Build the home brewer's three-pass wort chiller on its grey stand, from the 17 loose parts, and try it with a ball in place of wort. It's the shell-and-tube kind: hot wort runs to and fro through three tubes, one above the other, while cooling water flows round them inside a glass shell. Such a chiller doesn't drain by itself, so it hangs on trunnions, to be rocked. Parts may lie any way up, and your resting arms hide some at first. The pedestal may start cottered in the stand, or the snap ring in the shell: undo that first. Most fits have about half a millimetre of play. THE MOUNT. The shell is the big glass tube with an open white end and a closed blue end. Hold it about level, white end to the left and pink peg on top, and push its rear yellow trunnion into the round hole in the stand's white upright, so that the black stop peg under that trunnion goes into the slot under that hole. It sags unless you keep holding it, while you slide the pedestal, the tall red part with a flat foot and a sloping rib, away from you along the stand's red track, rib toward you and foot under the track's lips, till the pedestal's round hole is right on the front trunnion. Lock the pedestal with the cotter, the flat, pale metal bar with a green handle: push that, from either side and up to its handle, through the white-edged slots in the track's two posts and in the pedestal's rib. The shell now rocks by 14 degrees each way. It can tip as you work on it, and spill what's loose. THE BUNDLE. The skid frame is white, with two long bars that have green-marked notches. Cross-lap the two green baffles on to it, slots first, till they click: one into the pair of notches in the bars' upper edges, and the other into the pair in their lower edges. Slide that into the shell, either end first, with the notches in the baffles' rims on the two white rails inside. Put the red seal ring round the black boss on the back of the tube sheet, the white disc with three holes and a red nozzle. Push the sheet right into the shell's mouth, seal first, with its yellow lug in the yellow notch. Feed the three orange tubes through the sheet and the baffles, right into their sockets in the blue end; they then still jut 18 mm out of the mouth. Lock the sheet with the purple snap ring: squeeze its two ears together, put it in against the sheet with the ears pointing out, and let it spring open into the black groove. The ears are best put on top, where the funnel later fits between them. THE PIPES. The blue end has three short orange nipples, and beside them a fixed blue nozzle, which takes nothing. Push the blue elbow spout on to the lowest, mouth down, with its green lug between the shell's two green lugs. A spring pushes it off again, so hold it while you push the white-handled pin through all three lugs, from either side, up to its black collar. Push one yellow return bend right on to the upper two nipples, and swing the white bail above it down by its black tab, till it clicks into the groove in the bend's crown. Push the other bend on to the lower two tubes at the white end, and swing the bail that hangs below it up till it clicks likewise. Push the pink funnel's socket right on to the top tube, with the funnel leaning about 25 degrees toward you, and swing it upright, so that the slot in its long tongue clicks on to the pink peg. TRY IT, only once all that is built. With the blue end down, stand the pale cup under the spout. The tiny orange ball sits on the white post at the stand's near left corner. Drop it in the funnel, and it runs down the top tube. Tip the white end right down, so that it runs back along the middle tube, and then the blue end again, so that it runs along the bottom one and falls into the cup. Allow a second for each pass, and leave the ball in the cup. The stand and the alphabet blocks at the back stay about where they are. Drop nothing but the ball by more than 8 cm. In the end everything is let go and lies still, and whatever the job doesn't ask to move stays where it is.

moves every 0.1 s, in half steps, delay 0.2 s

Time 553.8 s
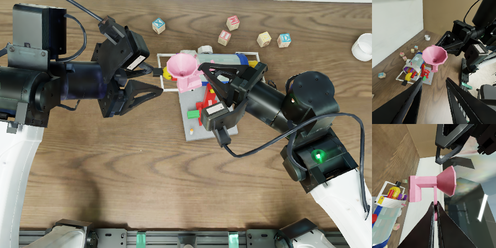C572 R512626316422511561495401511005 L494625306583551521534482408045

hold
L518512509496502500500
L535526519490502498500
L542534518487502500500
L537536511486498502500
L531528508489496504500
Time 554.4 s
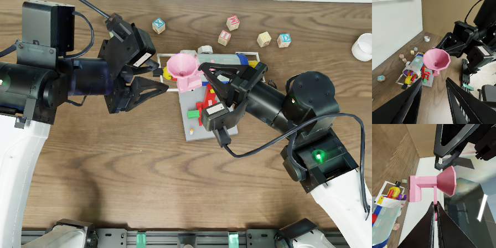C572 R512626316422511561495401511005 L498627308585550518531480407045

L530526507491496505500
L525524508494496504500
L523526508494494504500
L517522506494494504500
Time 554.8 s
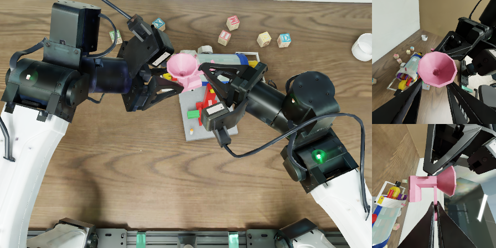C572 R512626316422511561495401511005 L504630309585550515530478407045

L515520505496494505500
L513518506496494505500
L512518508496494505500
L499508502500494504500
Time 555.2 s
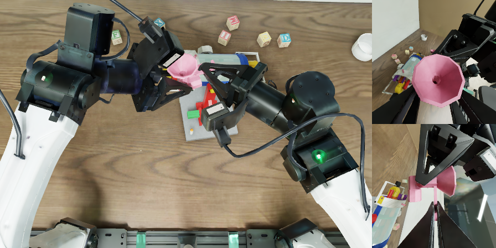C572 R512626316422511561495401511005 L507632309585551515530477407045

L486498496505494504500
L485496495505494504500
L487492494506496505500
L490492493505496504500
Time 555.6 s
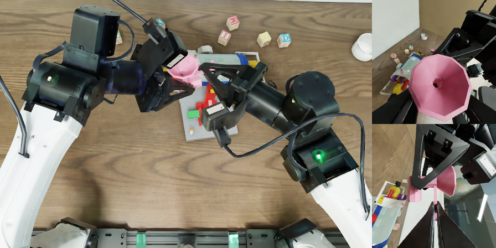C572 R512626316422511561495401511005 L507634310584551515531477408045

L490492493505496503500
L489490495507496503500
L490490493507496503500
L491492496505498503500
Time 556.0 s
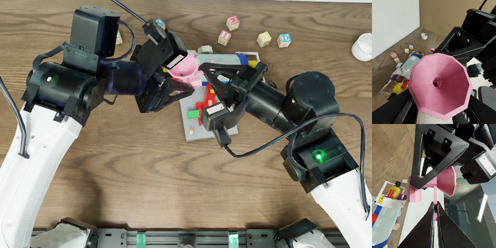C572 R512626316422511561495401511005 L507634309584552516531477408045

L495498497
hold
hold
hold
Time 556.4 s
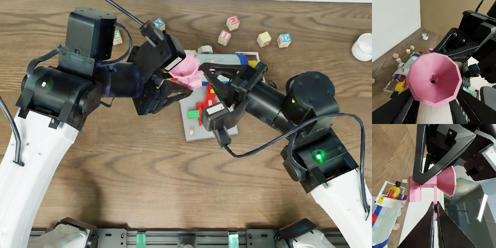C572 R512626316422511561495401511005 L506633309584552518532479408045

hold
L499500502500500500460
L499500502500500500460
L499500502500500500478
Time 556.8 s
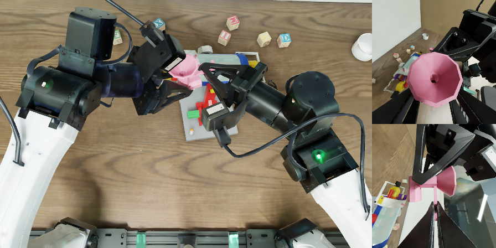C572 R512626316422511561495401511005 L506633309583552518532480408022

L500498500500500500481
L500498500500500500480
L500498500500500500480
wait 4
R499500502500500500518
R499500502500502500518
R501500503500502500512
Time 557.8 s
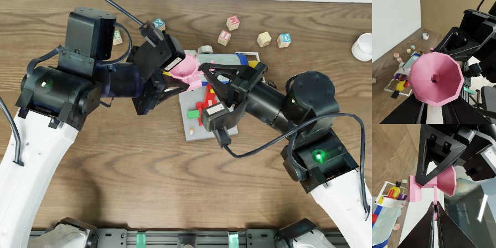C572 R512626316422511561495401511009 L506633309583553518533479408020

R501504503 L503496504
L503496504
L501496503
L501496503
L501496503
L501496503
L501496503
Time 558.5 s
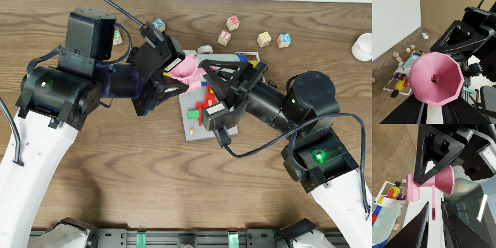C572 R512625316422511562495401511021 L506633308583553517533479408020

hold
R498504499
R498504499
R499504497
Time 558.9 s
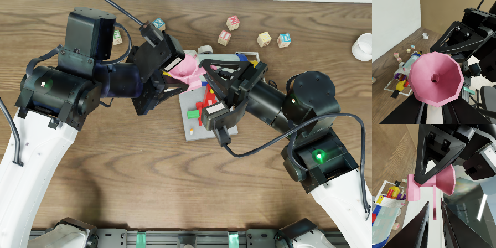C572 R512625316422510562495401511021 L506633309583553518533480408020

R499504497
R498504499
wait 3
R500504500
R522508482496498498500
R541514464
R565514460495504496500
R574512466498508495500
R562554523497520488500 L488520512504496511490
R548600576493530481500 L475540524509492524490
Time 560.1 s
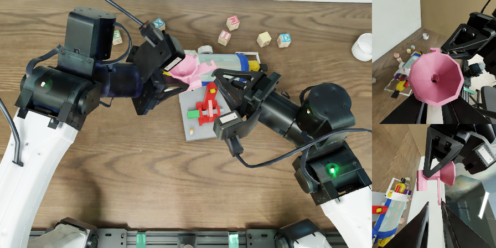C572 R522626311425513565495401514021 L506633309583553518533480408020

R513636588490526480500 L453558548523492544490
R494658582487522481500 L432572568538496560490
R479642554489514486500 L427580594557522558490
R469618532492506489500 L430586606565548553490
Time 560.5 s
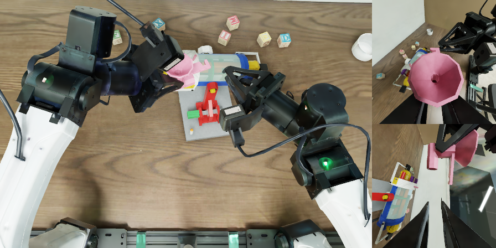C572 R524643322434519573490402517021 L501639315573563526538493408020

R474576523496504494500 L446580600565562540490
R480544519500504496500 L466566586565568526490
R491518514 L500554542543552516490
R498514508 L525554508519534511490
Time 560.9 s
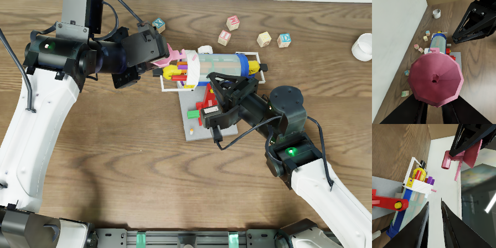C572 R518656326436521573488402518021 L487655335564571531516527405020

R502512505 L527540486504518506490
R501512503 L521538479494510504490
R499512502 L511536481492506503490
R499512502 L510532485491504500490
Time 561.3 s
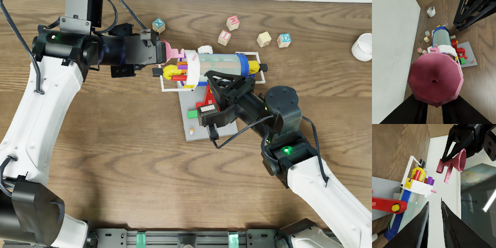C572 R518657327437521574488402517021 L488658339564570532503539408020

R499512502 L509532482491504500490
R500508500 L509530482491504500490
R500504500 L509522486493504501490
L506510492
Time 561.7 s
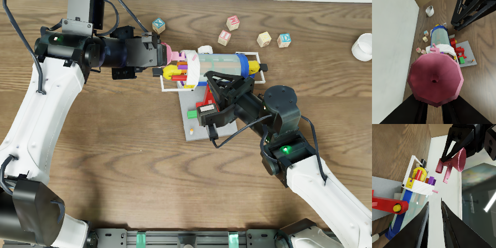C572 R518658327437522574488403518021 L488661338564571530502537407020

L503506495
L502506496
L502504496
hold
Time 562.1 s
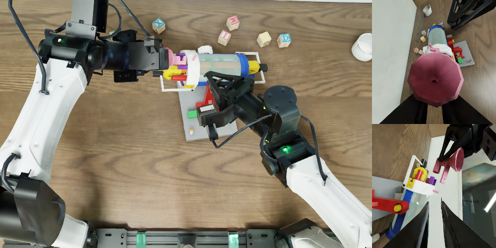C572 R518658327437522574488403519021 L489662337564571529501537407020

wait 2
L504506500
L508510502
L511514501499502497490
L514514504
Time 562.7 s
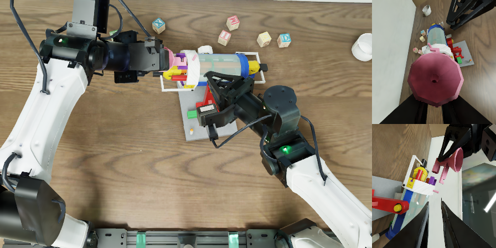C572 R518658327437522574487403518021 L489663336564572527500536407020

L513508506
L515504505
L513500506
L513500506
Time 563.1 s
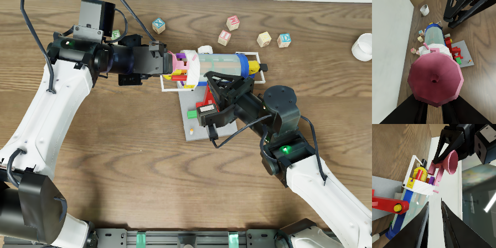C572 R518658327437522574487403518021 L491665336565571526498536407020

L508500506
L504500506
L499498506
L498498508
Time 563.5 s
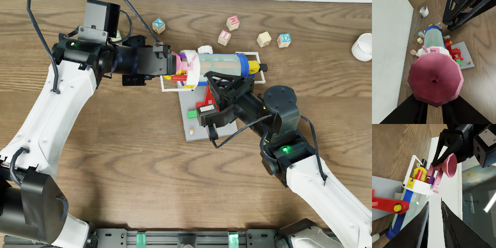C572 R518658327437522574487403518021 L493666336565571526498536407020

L498498508
L499498506
L498498504
hold
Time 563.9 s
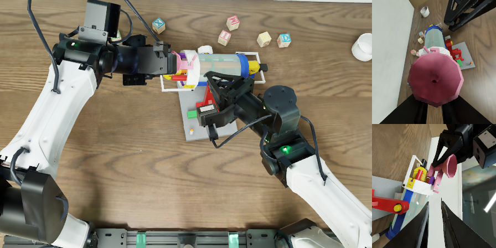C572 R518658327437522574487403518021 L493666337566571527499536407020

hold
hold
hold
L501500503
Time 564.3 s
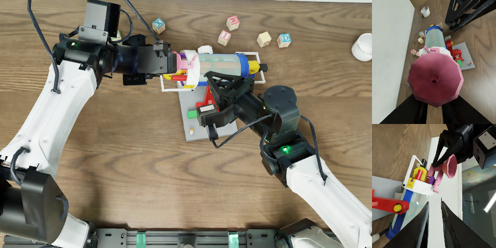C572 R518658327437522574487403518021 L493666337566571527500536407020

L503500504
L503502504
L505502503
L508502502
L508500502
